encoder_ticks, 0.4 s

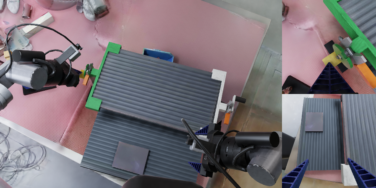R joints -95 -98 96 -139 -106 37 -122, 269 -138 223, 10 56 -82, 99 -12 4, 94. L joints -66 79 -74 -82 111 37 119, 510 303 149, 45 -36 -82, -63 -78 0, 0. Camera 137 17 1105, 31 4 -95, 13 -99 0
964,930,3140,472,843,2469,655,94,1294,2950,1205,1116,3308,2466,3405,0

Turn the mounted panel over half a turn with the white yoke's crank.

958,891,3121,548,759,2532,534,80,1294,2950,1205,1116,3308,2466,3405,0
